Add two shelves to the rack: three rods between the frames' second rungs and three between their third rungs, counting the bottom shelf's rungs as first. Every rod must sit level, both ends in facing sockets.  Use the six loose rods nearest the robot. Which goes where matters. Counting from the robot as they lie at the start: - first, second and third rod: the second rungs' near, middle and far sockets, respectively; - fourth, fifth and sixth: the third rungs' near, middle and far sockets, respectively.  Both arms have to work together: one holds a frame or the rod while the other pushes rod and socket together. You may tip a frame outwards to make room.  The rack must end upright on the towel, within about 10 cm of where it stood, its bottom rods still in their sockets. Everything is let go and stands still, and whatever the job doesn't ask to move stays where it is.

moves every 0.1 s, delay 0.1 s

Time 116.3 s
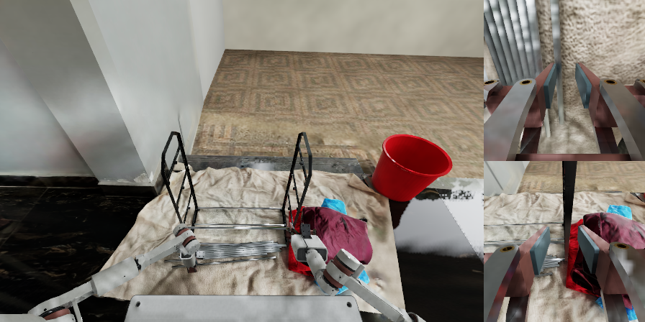C544 R549688357502561579600500497035e623650252 L449753343500600501507501400024e396646277 E500545

L500499493
L497494499
L495490502
L497493502
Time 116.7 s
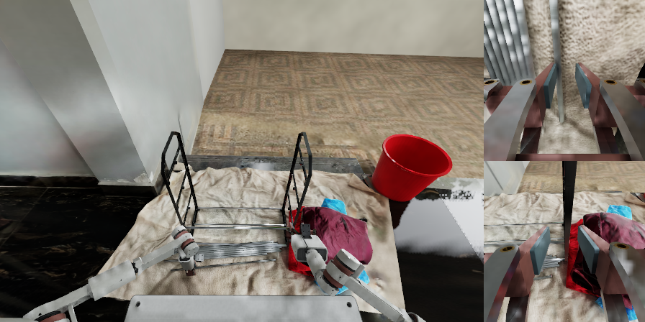C544 R549688357502561579600500497035e623650252 L448751341499600501507501400024e394647276 E500545

L498498503
L498500504500499500500
L498500504
L499500504
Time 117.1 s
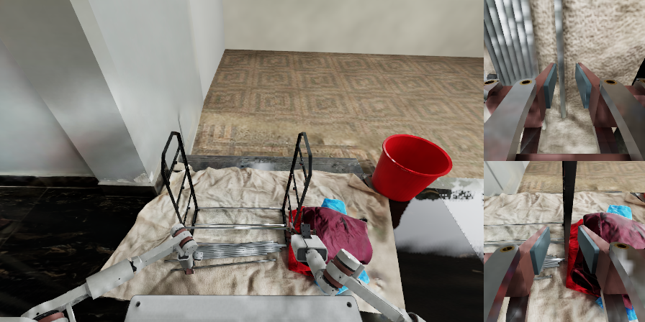C544 R549688357502561579600500497035e623650252 L447750342499600501508501400024e394646277 E500545

L499499504
L498499504
L498500504500499500500
L498500504
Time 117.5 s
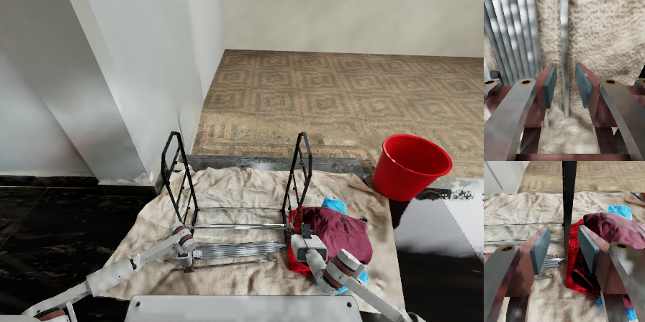C544 R549688357502561579600500497035e623650252 L446750343499600500509501400024e394646278 E500545

L499500503
L499500503
L498499504
L499499504
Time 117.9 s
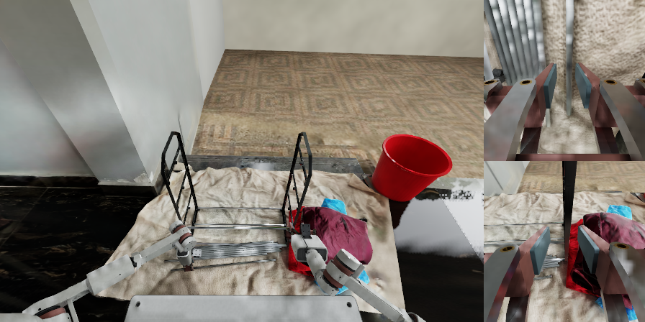C544 R549688357502561579600500497035e623650252 L446750345499600500510501400024e394645278 E500545

L499500503
hold
hold
hold
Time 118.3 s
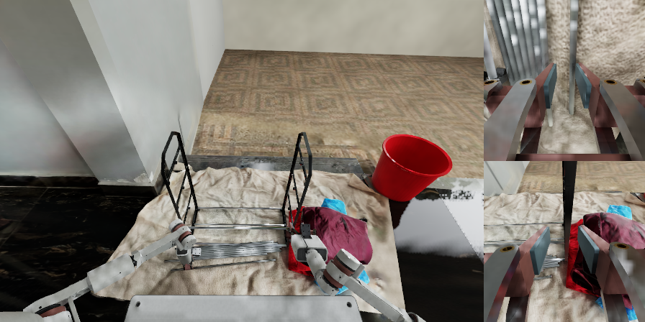C544 R549688357502561579600500497035e623650252 L445750345499600500510501400024e394645279 E500545

hold
L501505497500499500500
L501510494
L501509494
L501508497499500500476
L501508499500500500476
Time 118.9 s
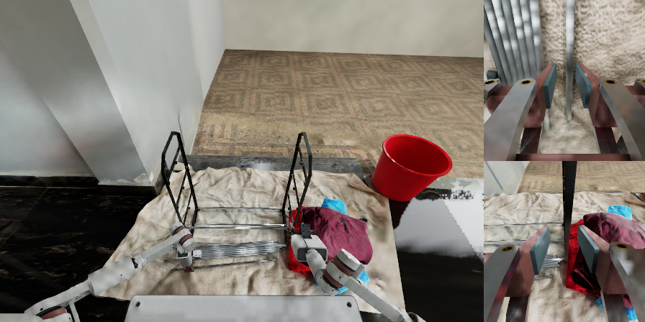C544 R549688357502561579600500497035e623650252 L446754344499600500510500401014e395646278 E500545

L500501499500500500487
L499493499500500500493
L500488500500500500493
L500486500500500500493
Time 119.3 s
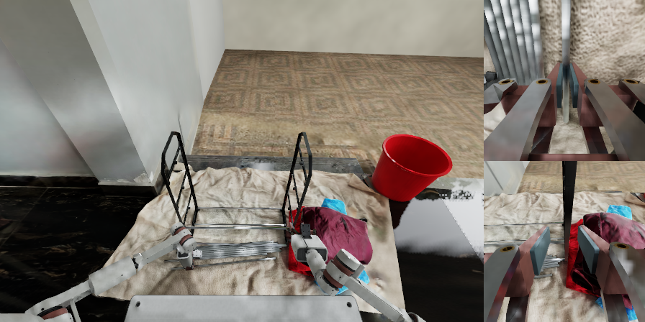C544 R549688357502561579600500497035e623650252 L446752344499600500510500401008e394646278 E500545

L500486500
L500486500
L500488500
L500494501
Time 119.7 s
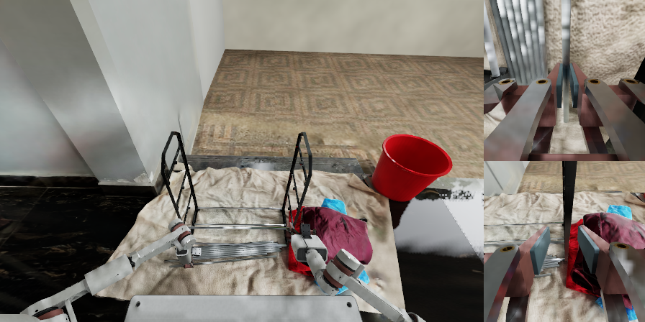C544 R549688357502561579600500497035e623650252 L446746344499600501510501400008e393646278 E500545

hold
hold
hold
R499500501e498500501
R496500503500499499500e497500503
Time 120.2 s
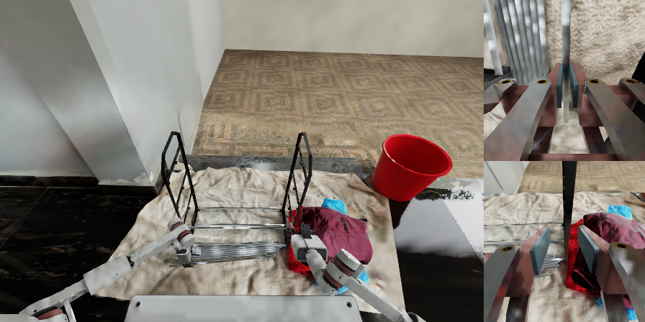C544 R548688357502561579600501497035e623650252 L446746344499600501510501400008e392646278 E500545

R494500505500497497500e496500506
R490499507499495496500e495500509
R487498509499493496500e494500512
R484497512499492495500e493499514
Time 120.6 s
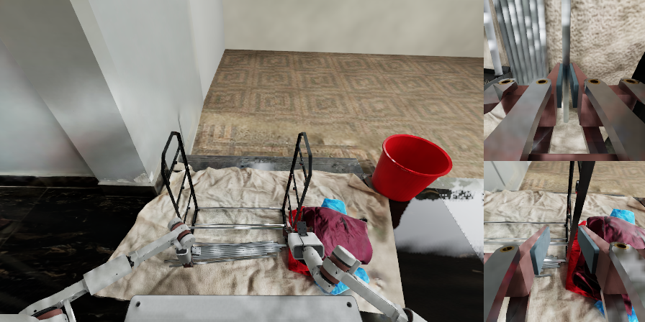C544 R545688360500562578600495504035e621650256 L446746344499600501510501401008e392646278 E500545

R482496514499491494500e490499518
R477494516499489494500e489498520
R475493517499488493500e488497522
R473491518499487492500e487496524
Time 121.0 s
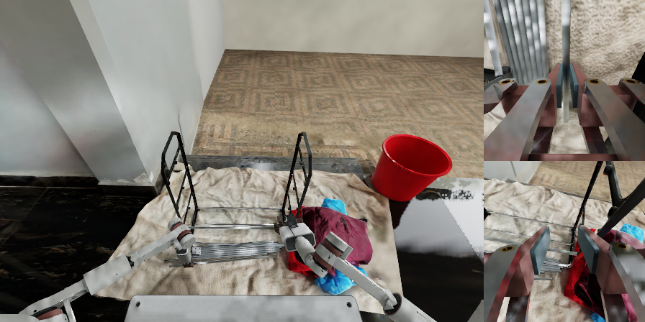C544 R536686366494564576597485521035e617649263 L446746344499600500510501401008e392646278 E500545

R471489519499485492500e486495525
R469487519500484492500e486494526
R467485520501484491500e485492528
R464483520502483491500e483491529
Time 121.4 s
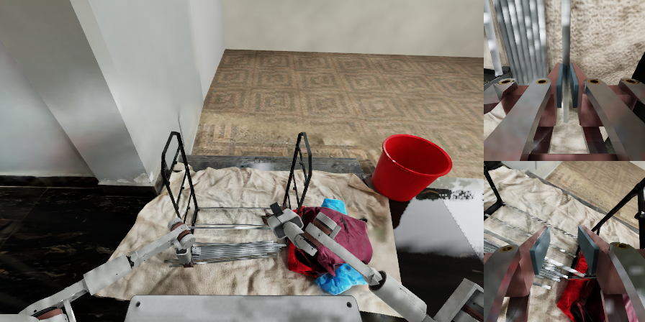C544 R523681373485566573586472543035e611646274 L446746344499600500510501401008e392646278 E500545

R462480519502481491500e483489529
R462478518502481491500e483488530
R461475518503481491500e482486530
R460473517505479491500e482484530
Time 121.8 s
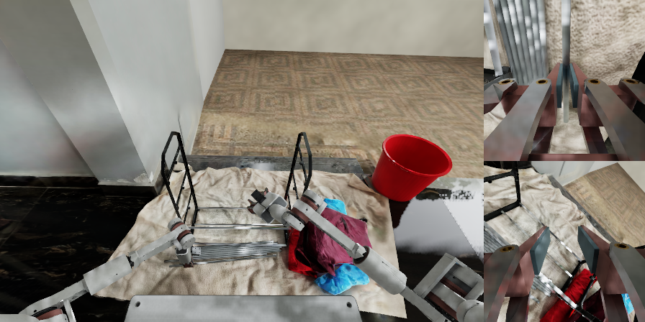C544 R506673381473567569565459565035e604641286 L446746344499600500510501401008e392646278 E500545

R460471516505479491500e482483529
R460470514506480491500e481481529
R459467512507479491500e481480528
R460466510507479491500e481479527
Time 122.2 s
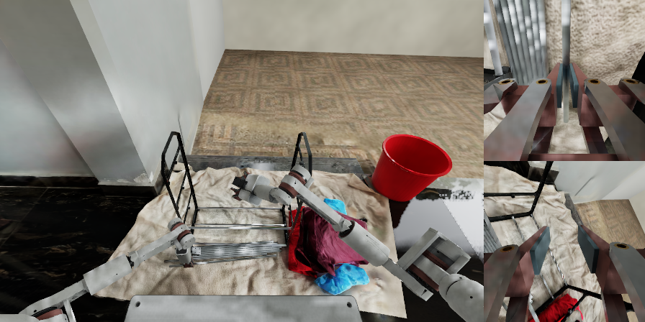C544 R489661386461566564534445577035e596634298 L446746344499600500510501401008e392646278 E500545

R460465509508480492500e481478526
R461464507509480492500e482478524
R463464505509480492500e482477522
R464464503509480493500e483477521
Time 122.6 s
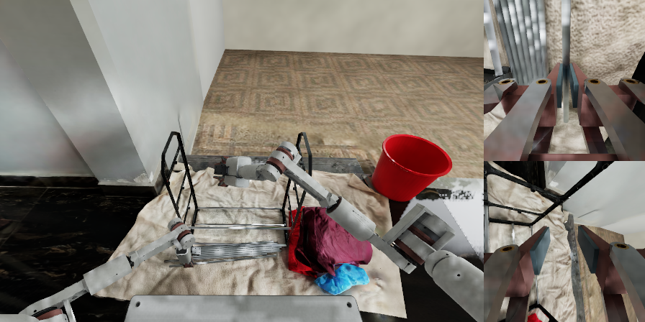C544 R473646389450564559502433574035e589625308 L446746344499600500510501401008e392646278 E500545

R465464502509481494500e484477519
R468465500509483494500e484477517
R470466499509484494500e484477516
R471468498509484495500e486478514
